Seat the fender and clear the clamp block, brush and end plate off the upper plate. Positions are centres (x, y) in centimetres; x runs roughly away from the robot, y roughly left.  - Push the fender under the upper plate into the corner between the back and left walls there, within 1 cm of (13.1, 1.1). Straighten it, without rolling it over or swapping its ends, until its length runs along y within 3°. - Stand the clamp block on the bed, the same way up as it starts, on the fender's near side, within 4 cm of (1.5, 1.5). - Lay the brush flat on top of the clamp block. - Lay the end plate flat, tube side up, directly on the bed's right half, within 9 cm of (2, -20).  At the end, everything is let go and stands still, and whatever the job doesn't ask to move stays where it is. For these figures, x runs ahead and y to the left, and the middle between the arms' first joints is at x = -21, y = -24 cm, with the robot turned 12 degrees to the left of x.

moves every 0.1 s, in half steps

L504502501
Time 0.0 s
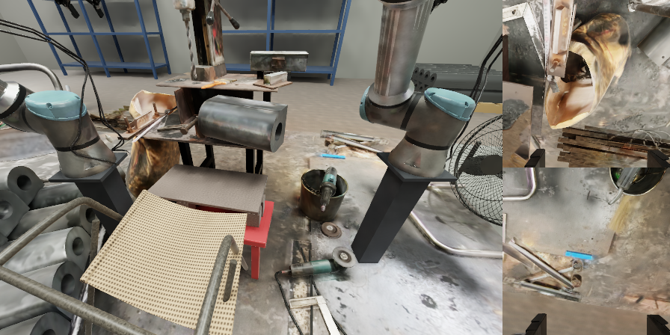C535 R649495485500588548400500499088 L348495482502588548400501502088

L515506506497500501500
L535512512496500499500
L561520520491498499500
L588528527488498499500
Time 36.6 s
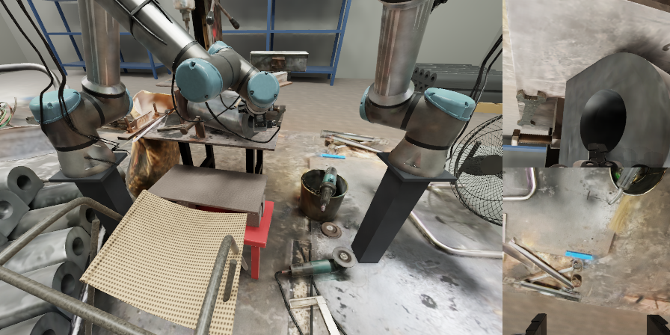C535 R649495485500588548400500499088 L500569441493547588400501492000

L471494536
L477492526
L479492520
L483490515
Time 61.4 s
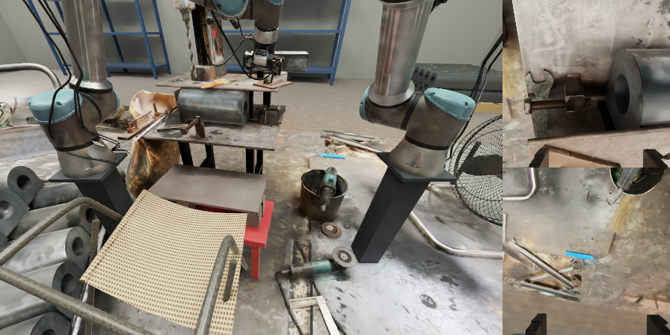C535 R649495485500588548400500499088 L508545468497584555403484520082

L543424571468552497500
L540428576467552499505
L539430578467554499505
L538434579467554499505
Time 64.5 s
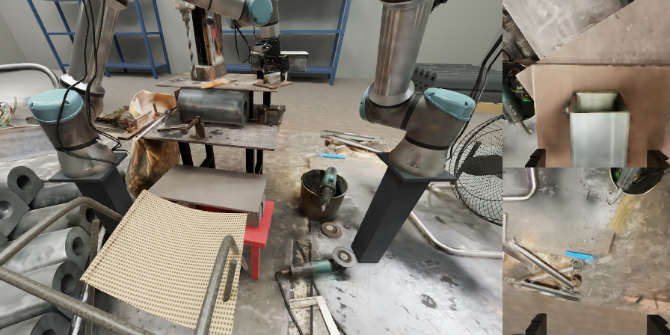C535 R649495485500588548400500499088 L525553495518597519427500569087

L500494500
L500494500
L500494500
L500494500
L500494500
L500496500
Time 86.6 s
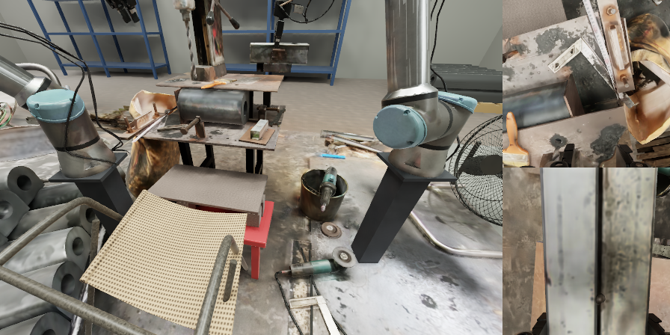C535 R526523529486599501493500400080 L391496471517593533411500546040

hold
R487500491
R451500469500502500490
R397498434498504499490
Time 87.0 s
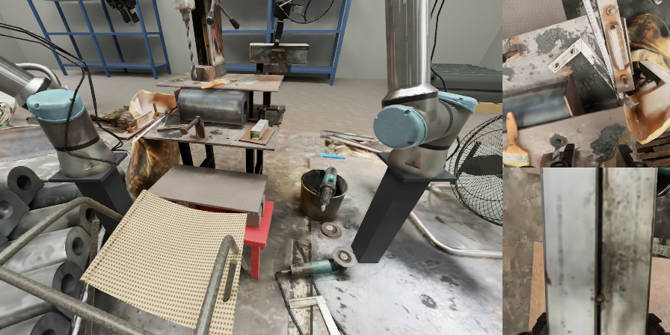C535 R526523529487599501492500400080 L391496471517593533411500546040

R335498387498508499490
R283498339498510499490
R317496360500510500490
R293498324500510500490
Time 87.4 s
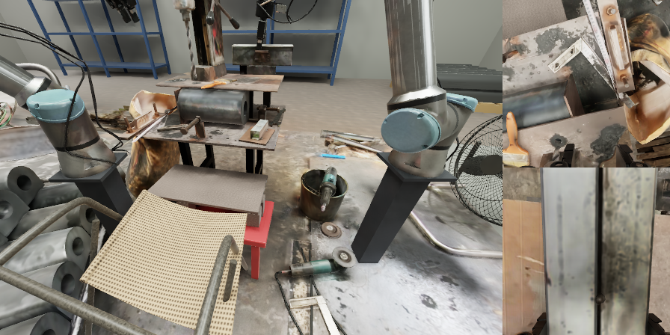C535 R503523512487599501489499401080 L391496471517593533411500546040

R349498367500508500490
R324496326500510500490
R308498288502512501490
R345496323502510501490
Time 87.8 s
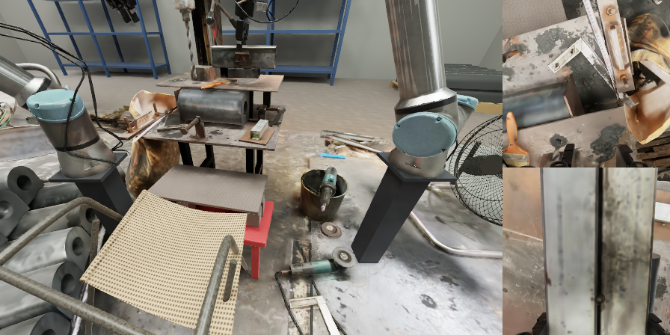C535 R485523496487599501485499401080 L391496471517593533411500546040

R338496294502510501490
R350496290502510501490
R386496334502508501490
R397498339501506503490
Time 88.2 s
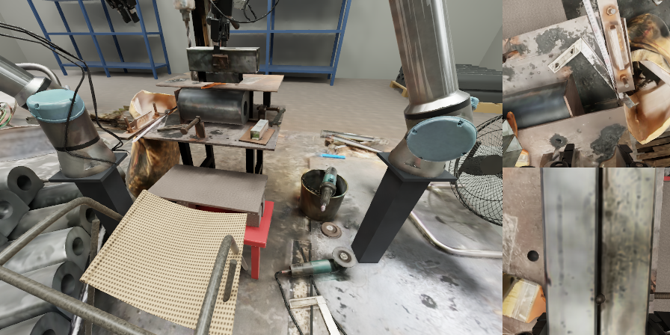C535 R465523469487599502481500402080 L391496471517593533411500546040

R425498376
R448498413
R466496443
R482496470
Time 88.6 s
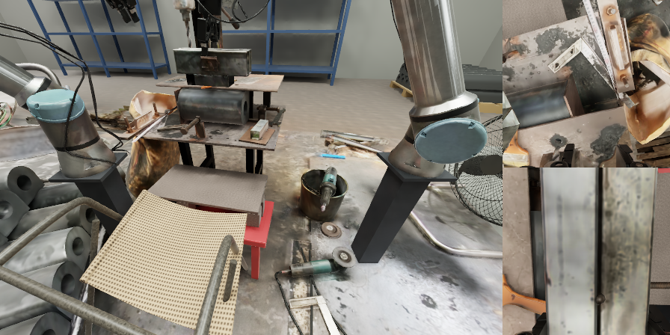C535 R458524457486599502480500402080 L391496471517593533411500546040

R490496486
R493496493
R495496497
R497496498
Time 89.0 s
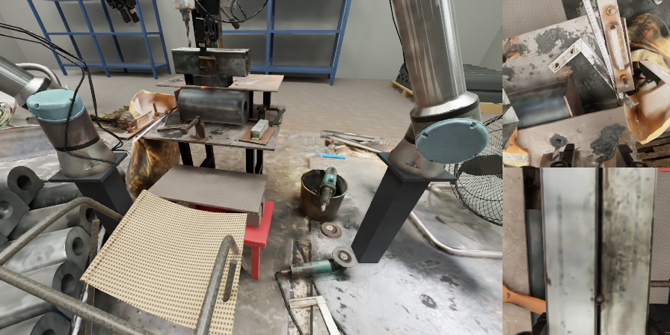C535 R457523456486599503479500402080 L391496471517593533411500546040

hold
hold
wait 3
R494524505
R476580510
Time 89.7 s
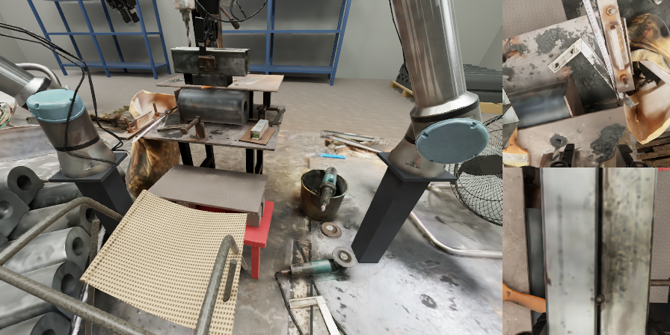C535 R456523456486599503479500402080 L391496471517593533411500546040

R456658518
R444738518
R452708513
R457736507
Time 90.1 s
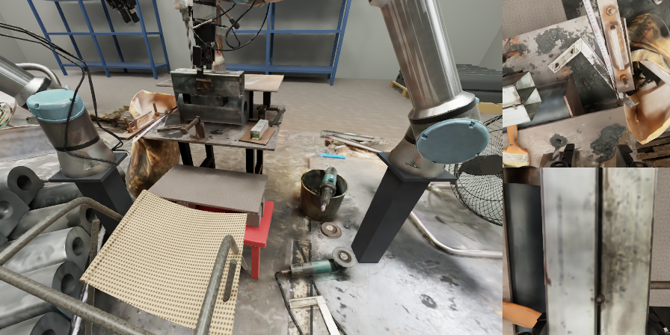C535 R451545458486599503479500402080 L391496471517593533411500546040

R468732500
R478704497
R488652496
R495596497
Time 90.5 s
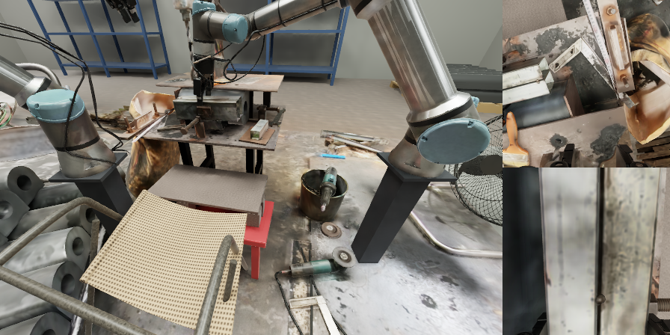C535 R447569458486599503479500402080 L391496471517593533411500546040

R498552496
R499526497
R501514498
R501508498
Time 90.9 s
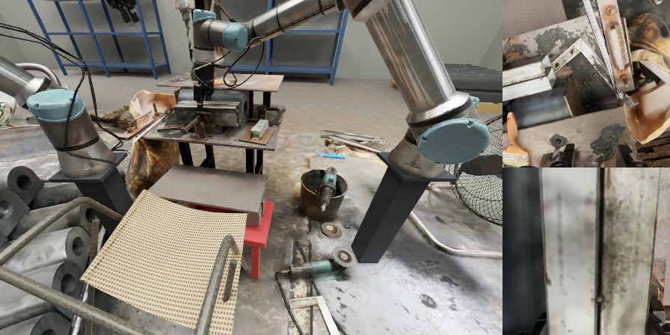C535 R447573458486599503480500402080 L391496471517593533411500546040

R503508499
R503508499
R503508499
R503506499499502497514
R503506499
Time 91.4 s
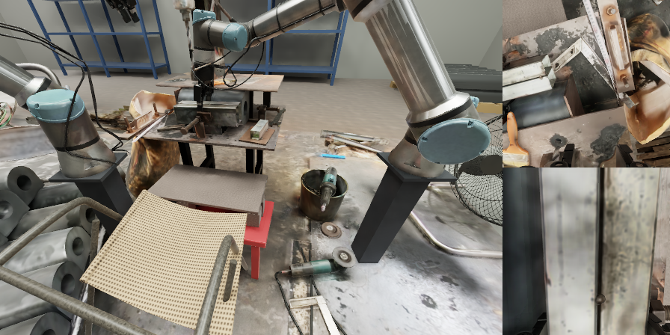C535 R447573458486599503479500402080 L391496471517593533411500546040

R504506498
R504506498
R503506499
R506508502
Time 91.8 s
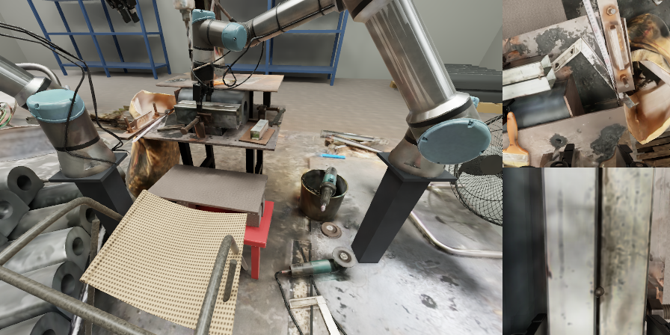C535 R446572458486599503479500402087 L391496471517593533411500546040

R504508501
R504508501
R504508501
R504508501
R504508501
R504508501
R516492499
R525476495
R544448492
R558424489
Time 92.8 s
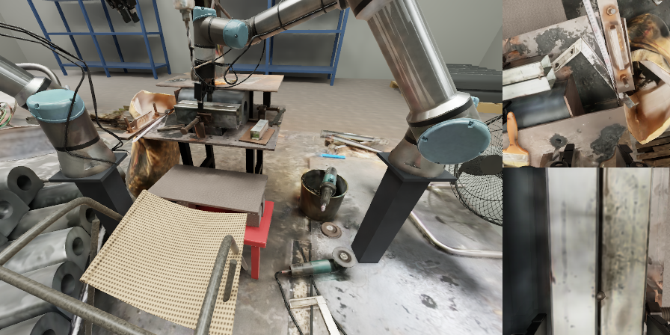C535 R449570458487599503479500402087 L391496471517593533411500546040

R580406482501502506500
R600396479502504508500
R617394474504506512500
R630396470504508515500
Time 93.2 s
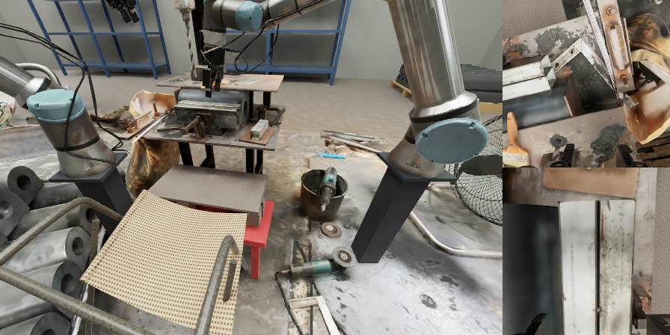C535 R460557456484599504477501403087 L391496471517593533411500546040

R636400468505510518500
R642404467505510518500
R645408466505510518500
R646408464505510518500
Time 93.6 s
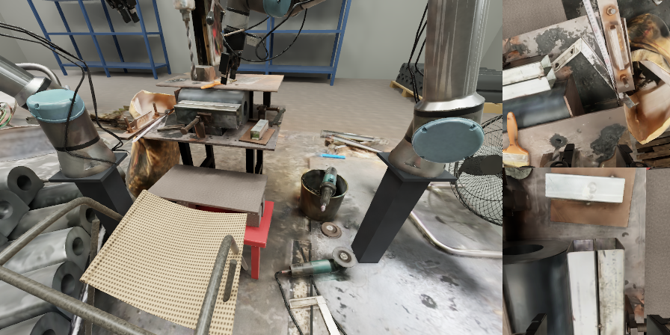C535 R474546453478597507474501404087 L391496471517593533411500546040

R646408464503510517500
R646408464503510517500
R646410464503510517500
R646410464504510515500
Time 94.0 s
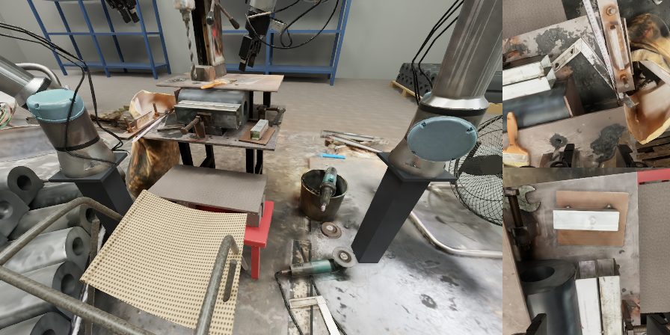C535 R491535449471595510469501405087 L391496471517593533411500546040

R646410464504510515500
R646410464504510515500
R646410464504510515500
R646410464504508515500
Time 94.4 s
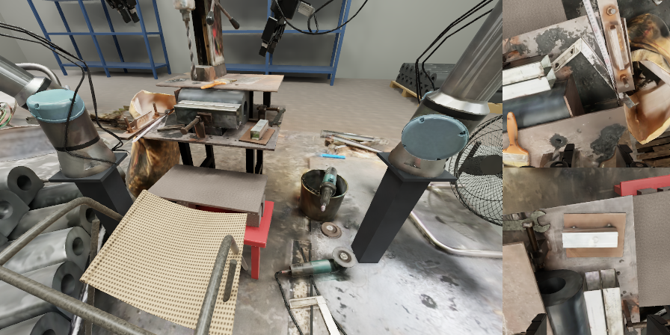C535 R511521445465593514464501407087 L391496471517593533411500546040

R610434471504506512500
R575458479502504508500
R543480486
R523494491
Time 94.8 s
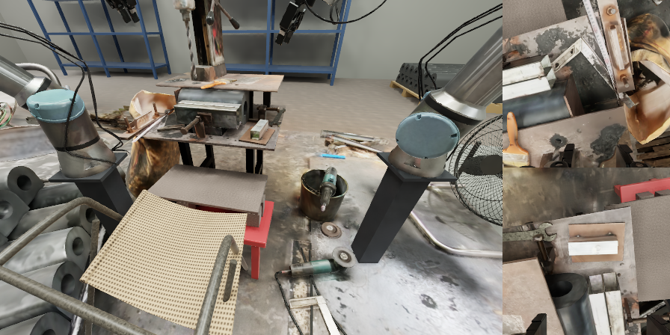C535 R521514442461591516462500407087 L391496471517593533411500546040

R512500494
R505502496
R502504497
R501504498
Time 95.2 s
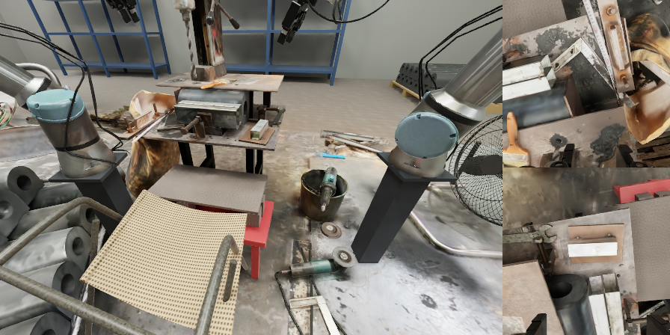C535 R522514441461591516462500407087 L391496471517593533411500546040

hold
hold
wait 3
L525514510
L592548529
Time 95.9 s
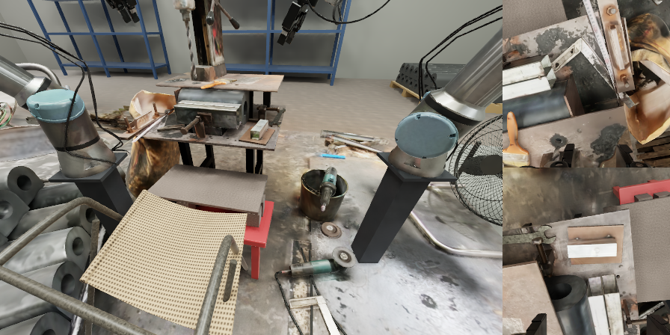C535 R523515441461591516462500407087 L391496471517593533411500546040

L681600547497504501500
L765658546496506502500
L731640535496506502500
L672610519496506502500
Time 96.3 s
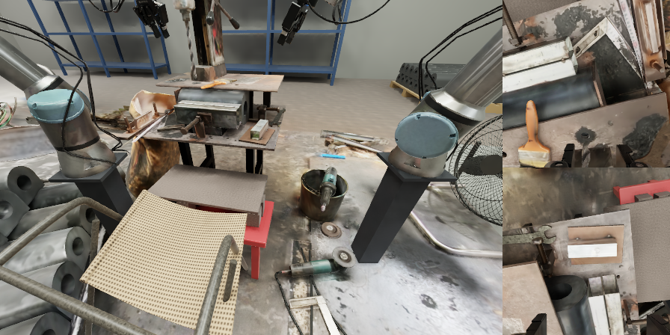C535 R523515441461591516462500407087 L416510478517593531412500548040

L684630498498506503500
L691644481498506503500
L660622479
L636610475
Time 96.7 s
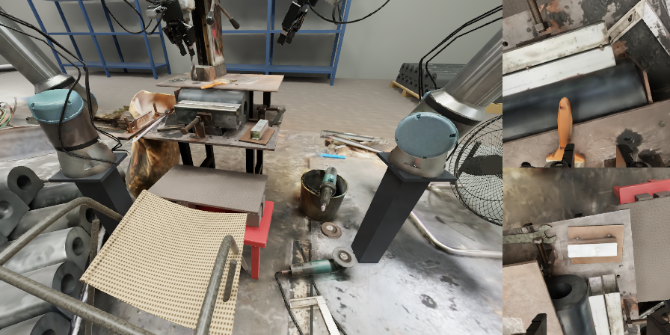C535 R522515442461591516462500407087 L437525477517594530413500550040

L588574481
L553548486
L530526492
L515514496
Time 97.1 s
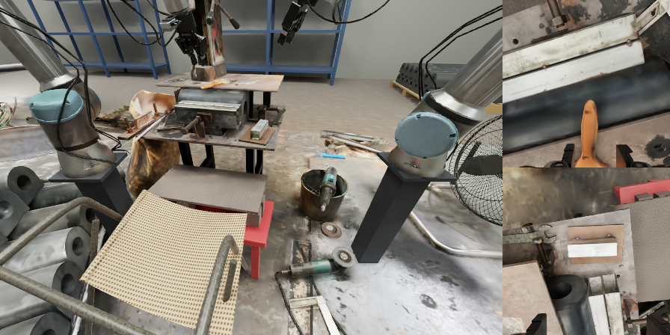C535 R522515442461591516462500407087 L446532475517594530413500550040

L507508497
L503504499
hold
hold
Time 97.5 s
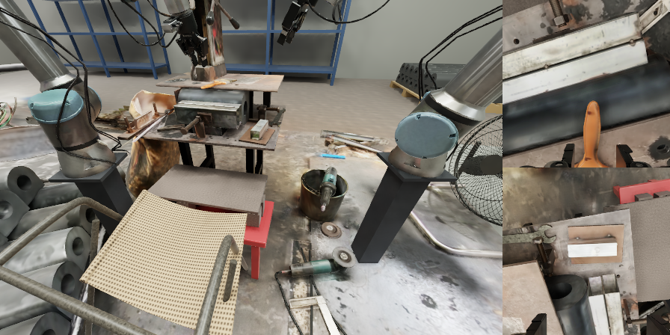C535 R522514442461591516462500407087 L446533475517594530413500550040

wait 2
L506526509
L520584528500502500500
L528640544500504500500
L526656547
L518626537
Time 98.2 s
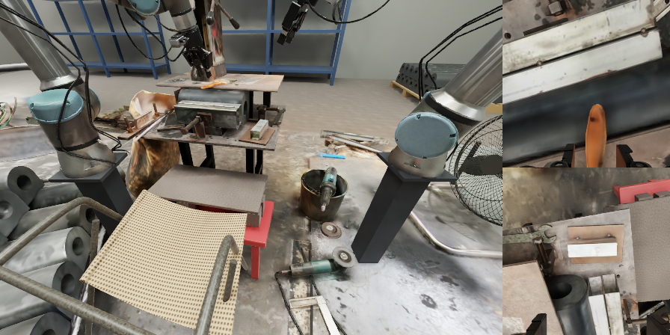C535 R522514442461591516462500407087 L449546479517594530414500551040

L507584525
L503546514
L500522507
L499510504
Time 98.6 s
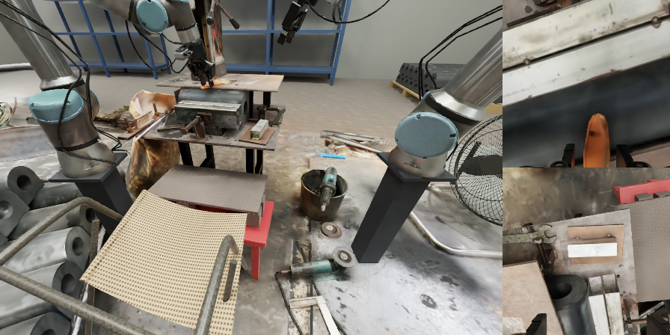C535 R522514441461591516462500407087 L450554481517594530414500552040

L499504502
hold
hold
hold
hold
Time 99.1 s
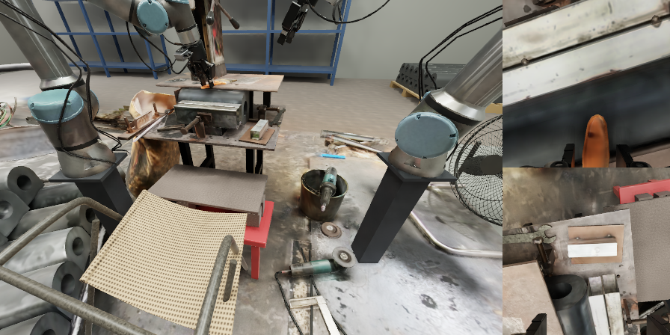C535 R522514441461591516462500407087 L450554481517594530414500552040

L500498500500500500460
L500498500500500500460
L500498500500500500460
hold
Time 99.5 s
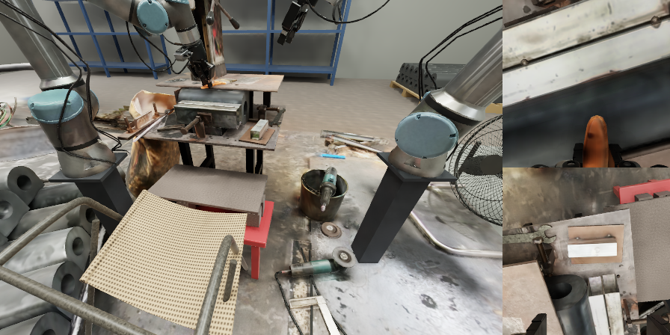C535 R522514441461591516462500407087 L450554481517594529414499552024

L500498500500500500476
L502498501500500500476
L502498501500500500476
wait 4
L500488500
L500474500
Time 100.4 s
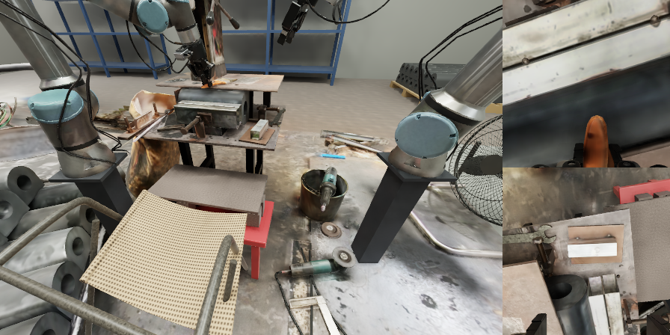C535 R522514441461591516462500407087 L450554481517594529414499552024

L496454495500508500490
L492438490501516498490
L488436482501532498490
L483440476500544500490
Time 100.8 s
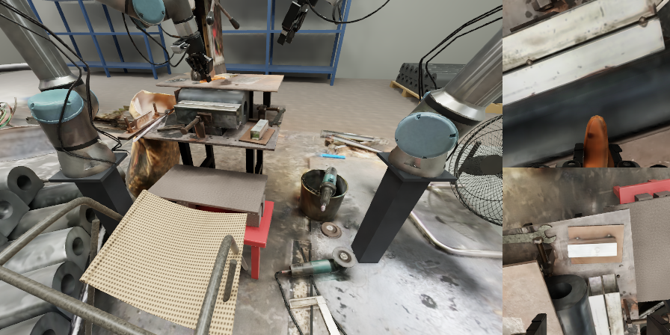C535 R522514441461591516462500407087 L449548480519594528418500557024

L479448471500552500490
L477456467500558500490
L475462466500560500490
L475468466500562500490
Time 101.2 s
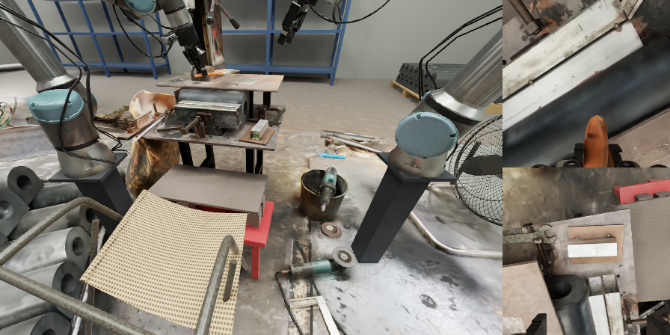C535 R522514441461591516462500407087 L447542477525594523433500574024

L473472465500562500490
L473474465500562500490
L473474465500562500490
L473474465498562499490
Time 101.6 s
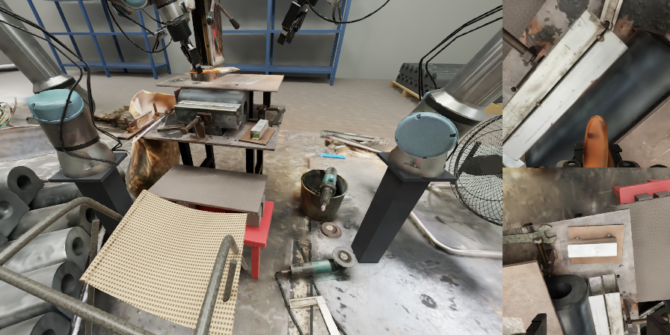C535 R522514441461591516462500407087 L444539473529594517452500587024

L473474465498562499490
L474472463498562499490
L474470463501562498490
L474470463501562498490
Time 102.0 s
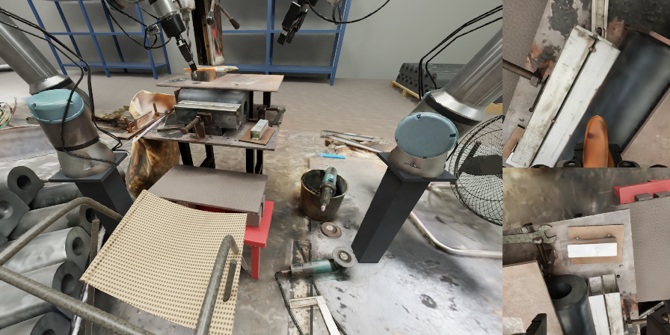C535 R522514441461591516462500407087 L441535468533594507479500598024

L473470465501562498490
L473472465500562500490
L473472465500562500490
L473472465500562500490
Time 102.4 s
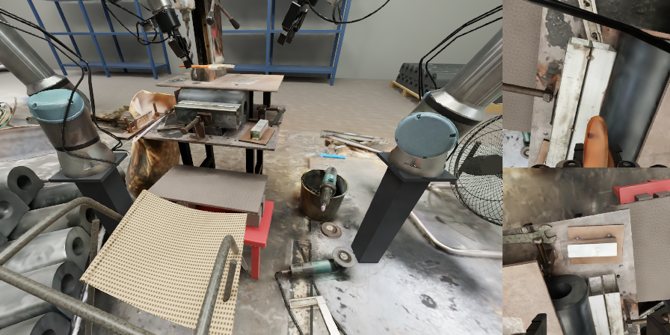C535 R522514441461591516462500407087 L438532464534594498505500600024

L479478474500546500490
L486484481500532500490
L492490490500518500490
L496494495500510500490
